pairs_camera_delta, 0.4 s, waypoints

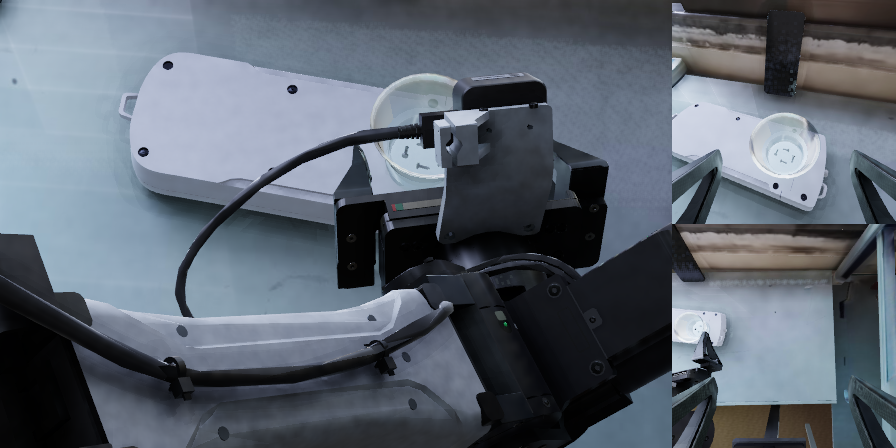R 281 -68 489, 1 -8 100, 100 7 0, 98. L 63 -38 682, -14 -67 73, 99 -12 8, 98. Camera 719, 3 -41 -91

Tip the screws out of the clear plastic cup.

L: position x=-4 y=-24 z=+46 rotation rx=+0.5 ry=-1.2 rz=+0.5
